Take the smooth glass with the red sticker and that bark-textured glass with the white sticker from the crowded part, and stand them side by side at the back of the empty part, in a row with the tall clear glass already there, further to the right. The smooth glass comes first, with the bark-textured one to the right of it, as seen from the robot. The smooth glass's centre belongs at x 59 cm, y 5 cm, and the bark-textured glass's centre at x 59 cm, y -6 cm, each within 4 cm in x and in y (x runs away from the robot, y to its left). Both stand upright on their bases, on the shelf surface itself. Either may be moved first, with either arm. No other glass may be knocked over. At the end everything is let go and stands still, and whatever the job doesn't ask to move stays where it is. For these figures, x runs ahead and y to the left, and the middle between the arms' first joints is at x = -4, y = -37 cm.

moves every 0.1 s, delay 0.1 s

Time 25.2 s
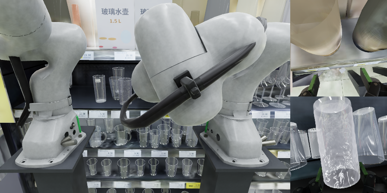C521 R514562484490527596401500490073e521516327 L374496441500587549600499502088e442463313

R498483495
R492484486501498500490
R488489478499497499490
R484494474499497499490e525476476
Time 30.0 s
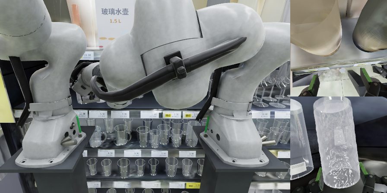C521 R422556458446526580417499444073e518509330 L374496441500587549600499502088e442463313

R499498500
R499498500
R499498500
R499498500
R499498500
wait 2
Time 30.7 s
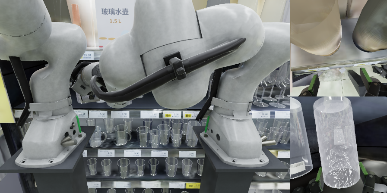C521 R421556458446525580417500444073e517510330 L374496441500587549600499502088e442463313

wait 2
R494496505501499501490e497505504
R479488517504500503490e490516514
R462482531507501505490e482529527
R453485536507501505490e479535537
R458492529506499504490e483532535
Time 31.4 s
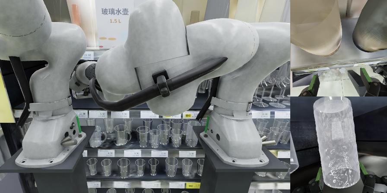C521 R409550468445516582417499444073e513517337 L374496441500587549600499502088e442463313

R475495517504499502490e491520523
R491499505e497507508
hold
hold
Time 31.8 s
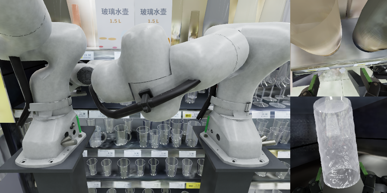C521 R402548472444512582418500443073e510524345 L374496441500587549600499502088e442463313

R502500502
R501500502
hold
hold
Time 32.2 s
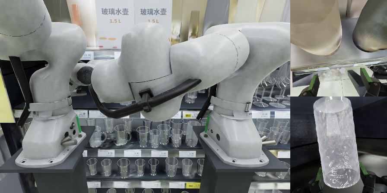C521 R402548472444512582417500444073e510524344 L374496441500587549600499502088e442463313

hold
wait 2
R500502503500501500490e499500502
R500508512499505499490e497500506
R500515523498509498490e494500513
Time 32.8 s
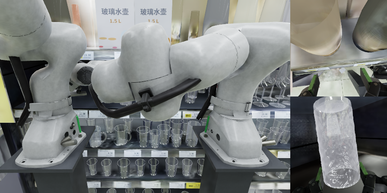C521 R403550474447513584416500446073e509524346 L374496441500587549600499502088e442463313

R499519531497512498490e491500519
R502518537498515499490e489500524
R505516539500517499490e489500526
R507511537502517499490e490500527
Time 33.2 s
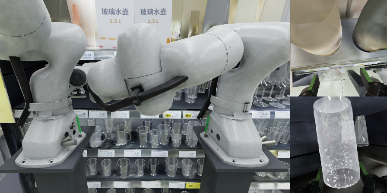C521 R405557487463517591407501463073e506524353 L374496441500587549600499502088e442463313

R509507536504516500490e491501527
R510502532505514501490e493501526
R509498526506512501490e495502522
R507496518505509501490e497502516
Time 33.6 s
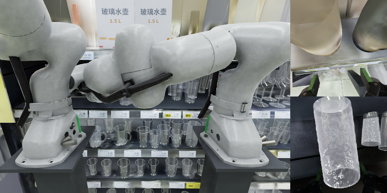C521 R410559503487512598401502486073e503524364 L374496441500587549600499502088e442463313

R503497509504505501490e498502509
R501497503e500501503
R501498500
R501498499
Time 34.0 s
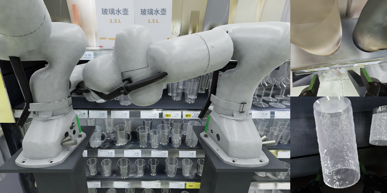C521 R410559505491509599400501491073e502524367 L374496441500587549600499502088e442463313

R501498499
hold
hold
hold
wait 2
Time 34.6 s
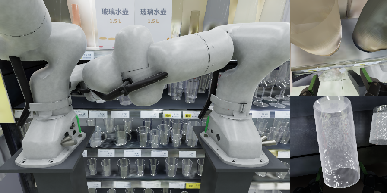C521 R411559505491508599400501491073e502524367 L374496441500587549600499502088e442463313

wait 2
R500500502500501500490e499499504
R500500509500504500490e498499512
R499501519499507501490e496499525
R500502528498510502490e495499539
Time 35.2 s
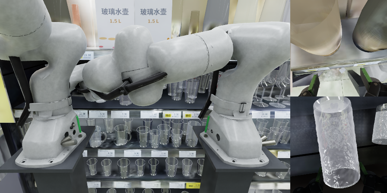C521 R412558508497508600400500497073e501524372 L374496441500587549600499502088e442463313

R503502533497512502490e496499547
R508502533497513502490e499499551
R512503531496514501490e502499553
R517504529495515501490e506499554
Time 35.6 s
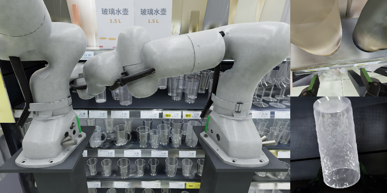C521 R417559522516511598401498516073e501524389 L374496441500587549600499502088e442463313

R519505524495514501490e509499553
R520504519495512500490e511499547
R520504513495510499490e511499538
R516502508495507499490e510499528
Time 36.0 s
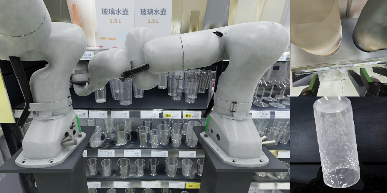C521 R426561531534517592406499535073e504524406 L374496441500587549600499502088e442463313

R509500504497504500490e506499517
R503500501e503499508
hold
hold
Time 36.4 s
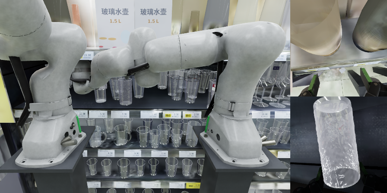C521 R428561531537519591408500538073e505523411 L374496441500587549600499502088e442463313

hold
hold
hold
hold
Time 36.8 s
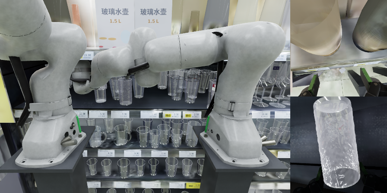C521 R428561532537520591408500538073e506523412 L374496441500587549600499502088e442463313

hold
hold
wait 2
R500500500500500500515
R500500500500500500515
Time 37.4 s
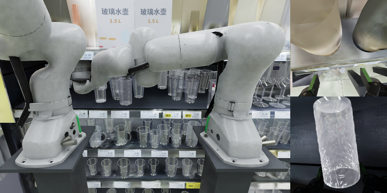C521 R428561532537520591408500538073e506523412 L374496441500587549600499502088e442463313

R500500500500500500515
R500501500500500500509
R500502500
hold
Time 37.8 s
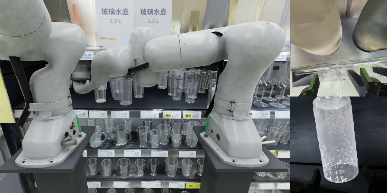C521 R428561532537520591408500538088e506523412 L374496441500587549600499502088e442463313

hold
hold
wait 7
R498498497502500500500e498500496
R493493490507498499500e494501483
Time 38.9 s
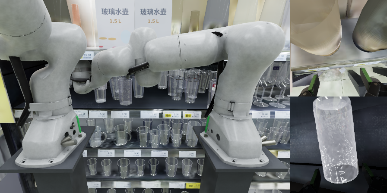C521 R428561532537519591408500538088e506524411 L374496441500587549600499502088e442463313

R487487479512496497500e489503465
R485484468516493496500e485503447
R484484461518491495500e486503440
R487488460517490493500e491503441
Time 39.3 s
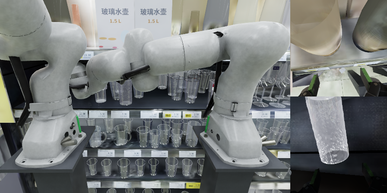C521 R422555522530500595405497530088e503525399 L374496441500587549600499502088e442463313

R489491462514490493500e496502451
R492494469510491494500e499501460
R497498481506495496500e500500474
R501500494502498498500e500499491
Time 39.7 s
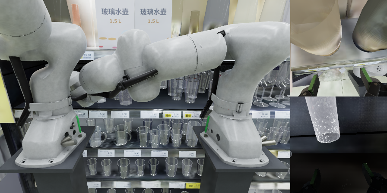C521 R417551506516479596401501517088e501526380 L374496441500587549600499502088e442463313

R500501502
R500501502
hold
R500502499
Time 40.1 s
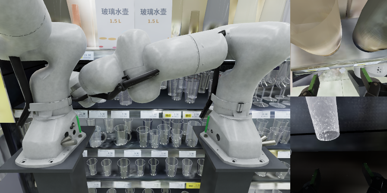C521 R417551506515478596401502516088e501526378 L374496441500587549600499502088e442463313

hold
hold
hold
hold
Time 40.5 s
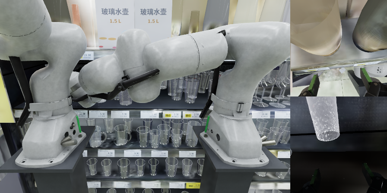C521 R417551506515478596401502516088e501526378 L374496441500587549600499502088e442463313

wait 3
R499503500498499499500e500500498
R496509500495497497500e500499493
R492515499490494494500e501498486
R489517495487491493500e501497480
R487515491486489492500e502497475
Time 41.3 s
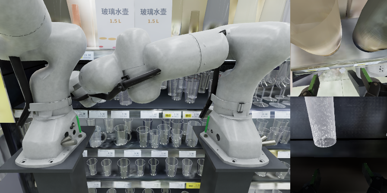C521 R414556506507487599401510509088e501525375 L374496441500587549600499502088e442463313

R487512486488488492500e503497474
R487507484489487493500e504498476
R489502484491487495500e504498478
R491496486494489497500e504498482
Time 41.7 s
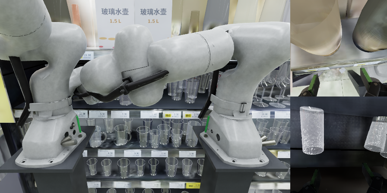C521 R407561499486507599403521485088e502524365 L374496441500587549600499502088e442463313

R495497490497493498500e502499489
R498498496e501500496
hold
hold
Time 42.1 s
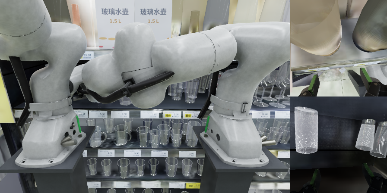C521 R406561496480510597405522478088e503523361 L374496441500587549600499502088e442463313

hold
hold
R499501499e500502500
R497505495498496499500e501502497
R496508489495492498500e503502492
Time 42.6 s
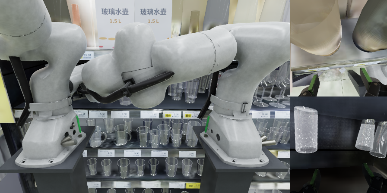C521 R405561496479510597405522477088e503523361 L374496441500587549600499502088e442463313

R497507484494489497500e504502487
R497503478495487497500e506502483
R496499474497485498500e507503482
R498491473499484500500e507503482
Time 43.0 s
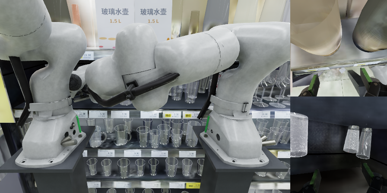C521 R402563487460519590413523457088e505524356 L374496441500587549600499502088e442463313

R500485473501484501500e507502483
R503480474503486501500e507502484
R504478477505488501500e506502486
R504481481505491502500e505501490
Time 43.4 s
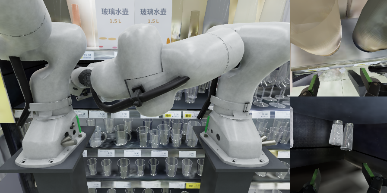C521 R402555476442516580424524440088e507525350 L374496441500587549600499502088e442463313

R504490489503495502500e503501494
R502496496e501499498
R501498500
hold
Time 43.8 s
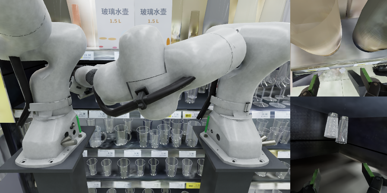C521 R403552473438512578426525437088e508525348 L374496441500587549600499502088e442463313

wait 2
R503500497e501497497
R510497492499503501500e506494486
R522495484497507502500e513491471
R535493475496510502500e523489457
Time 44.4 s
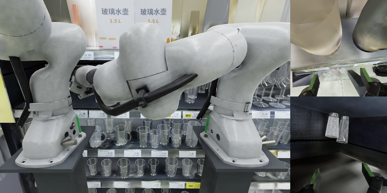C521 R406552472440513579424523439088e510523344 L374496441500587549600499502088e442463313

R550494470495512502500e532486448
R563495470495514503500e540485446
R573497470495515503500e548484447
R582498471495516502500e556483449
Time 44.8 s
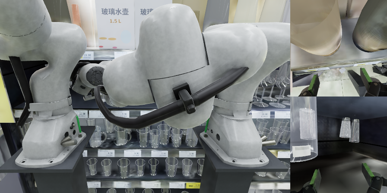C521 R427550460455517588414516452088e524517325 L374496441500587549600499502088e442463313

R588500474495516501500e560483455
R590500479496515500500e563485462
R588497485498513500500e562485470
R581496490498511500500e557485478
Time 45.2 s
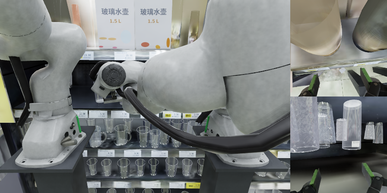C521 R464550451475522594405512472088e548511308 L374496441500587549600499502088e442463313

R567495494499509500500e548488486
R549496498499507500500e536492492
R529497500500505501500e520495496
R510499500e506498499
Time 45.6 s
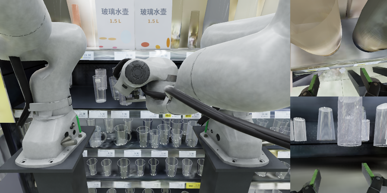C521 R490548449488523596402512484088e566506302 L374496441500587549600499502088e442463313

hold
hold
hold
hold
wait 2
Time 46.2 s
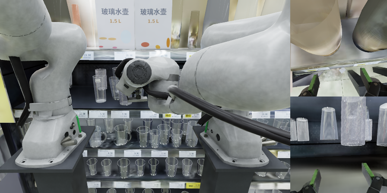C521 R491548449488523597402512485088e567506302 L374496441500587549600499502088e442463313

hold
R503500502500501500500e499500500
R513502507500506500500e498503500
R527505514500512501500e497507500
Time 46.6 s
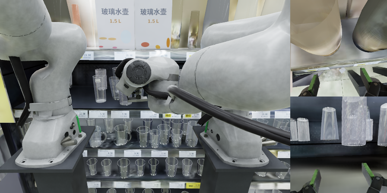C521 R492548450490523597402512487088e567506302 L374496441500587549600499502088e442463313

R539507518500516501500e496513501
R549509518500520502500e496518501
R559512516500524502500e496520501
R564515511500526502500e496521502
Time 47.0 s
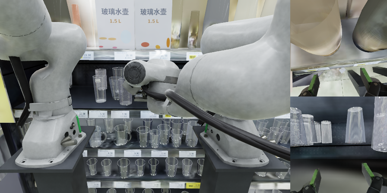C521 R511551457516524596402510515088e565510302 L374496441500587549600499502088e442463313

R568517506500527502500e495523503
R570518500499528503500e495523503
R567520492498528503500e495522504
R563520486498526503500e496521504
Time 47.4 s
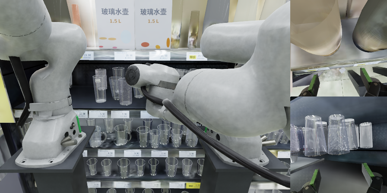C521 R545559458558528577419507558088e562519304 L374496441500587549600499502088e442463313

R555520483498524503500e497520504
R547518481498521502500e498518504
R536516482499517502500e497516504
R526512486499513501500e498512503
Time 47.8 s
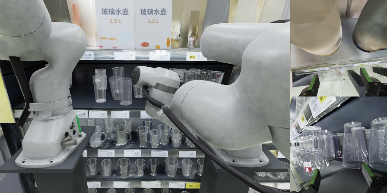C521 R566567450578532554442506581088e561525305 L374496441500587549600499502088e442463313

R514507492499507501500e499508502
R504503498e500505501
hold
hold
